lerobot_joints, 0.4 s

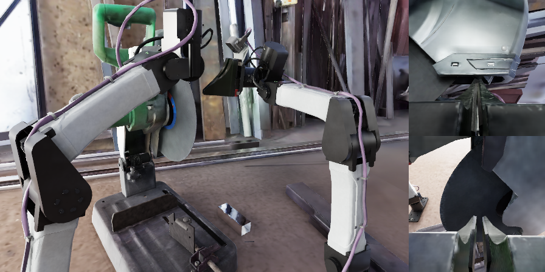R joints 8 101 102 22 -83 23, 378 -91 443, -1 100 5, 100 1 -1, 7. L joints -57 106 130 -25 -57 -91, 369 -31 526, 100 0 -1, 1 1 100, 0. Camera -321 118 577, 90 -26 -35, -27 -96 1
{"right_j1.pos": 7.6, "right_j2.pos": 100.9, "right_j3.pos": 101.6, "right_j4.pos": 22.2, "right_j5.pos": -82.6, "right_j6.pos": 22.9, "right_grip.pos": 8, "left_j1.pos": -57.0, "left_j2.pos": 105.7, "left_j3.pos": 129.9, "left_j4.pos": -24.8, "left_j5.pos": -57.2, "left_j6.pos": -91.0, "left_grip.pos": 0}

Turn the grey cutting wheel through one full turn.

{"right_j1.pos": 14.9, "right_j2.pos": 100.8, "right_j3.pos": 106.8, "right_j4.pos": 6.2, "right_j5.pos": -75.5, "right_j6.pos": 12.2, "right_grip.pos": 7, "left_j1.pos": -57.0, "left_j2.pos": 105.7, "left_j3.pos": 129.9, "left_j4.pos": -24.8, "left_j5.pos": -57.2, "left_j6.pos": -91.0, "left_grip.pos": 0}
